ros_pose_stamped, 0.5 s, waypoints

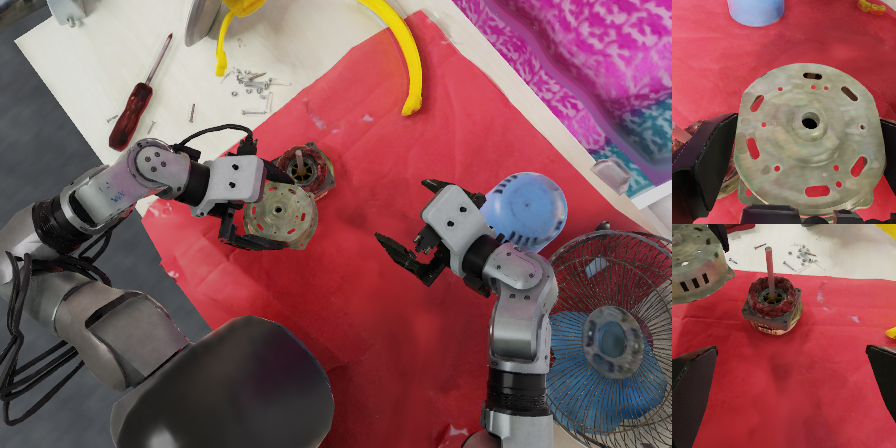R 311 70 179, -11 86 -49, 99 10 -4, 81. L 199 173 159, 49 -67 -56, -78 -63 6, 77. Camera 123 -13 949, 15 16 -98, 74 -67 0
right_pose: {position: {x: 0.3105, y: 0.0695, z: 0.1790}, orientation: {x: -0.586, y: -0.635, z: -0.323, w: 0.387}}
right_gripper: {position: 0.0809}
left_pose: {position: {x: 0.1995, y: 0.1731, z: 0.1593}, orientation: {x: 0.804, y: -0.368, z: 0.409, w: 0.227}}
left_gripper: {position: 0.0770}

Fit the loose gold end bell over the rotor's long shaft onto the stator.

right_pose: {position: {x: 0.3019, y: 0.1239, z: 0.1657}, orientation: {x: -0.494, y: -0.653, z: -0.338, w: 0.464}}
right_gripper: {position: 0.0817}
left_pose: {position: {x: 0.1946, y: 0.2594, z: 0.1680}, orientation: {x: 0.817, y: -0.337, z: 0.430, w: 0.183}}
left_gripper: {position: 0.0362}
